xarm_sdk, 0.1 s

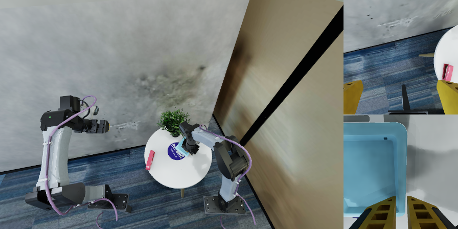R 280 -139 40, 0 0 -100, -60 -80 0, 10. L 279 352 302, 46 -1 -89, 1 -100 2, 93. Camera -110 -50 884, 64 3 -77, 3 -100 -2
right.set_servo_cartesian([280.0, -139.0, 40.0, 180.0, 0.3, -36.9])
right.set_gripper_position(89)
left.set_servo_cartesian([278.8, 352.4, 302.3, 178.7, -27.7, 0.9])
left.set_gripper_position(850)

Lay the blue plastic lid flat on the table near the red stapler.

right.set_servo_cartesian([282.7, -137.7, 52.4, 182.0, -0.8, -36.9])
right.set_gripper_position(19)
